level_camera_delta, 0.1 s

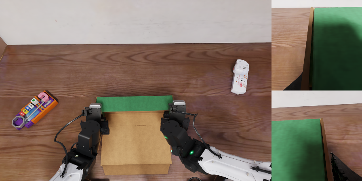R 134 690 309, -2 37 93, 100 1 2, 31. L -158 712 302, 1 42 91, 100 -1 -1, 9. Camera 818, -1 87 50, 100 1 0

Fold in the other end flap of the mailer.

R501499492499500499501 L503506502497504502491
